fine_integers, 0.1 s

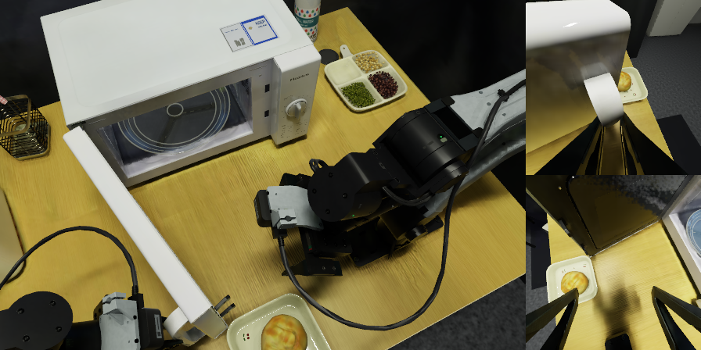R 26 -90 184, 19 61 -77, 97 -26 3, 98. L -23 105 167, -15 -80 -58, -99 17 3, 23. Camera -133 16 716, 44 -20 -87, -42 -91 0
2648,-8983,18357,-20829,-16208,-7738,9820,-2308,10537,16651,14919,-17367,7409,2279

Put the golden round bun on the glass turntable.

236,-8445,17678,-19830,-16423,-7874,9820,-1931,10581,16548,14929,-17448,7740,0
